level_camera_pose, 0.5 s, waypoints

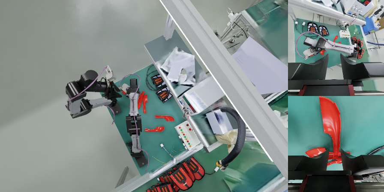R -73 1229 282, -18 97 13, 51 -2 86, 41. L -141 822 214, 89 45 6, 28 -44 -85, 42. Camera 1252, 0 97 23, 100 0 0
R482807321482597513551498586041 L465706303589545506528456415042

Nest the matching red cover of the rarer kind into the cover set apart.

R481808322481597515550497586042 L465706303589545507528456415042
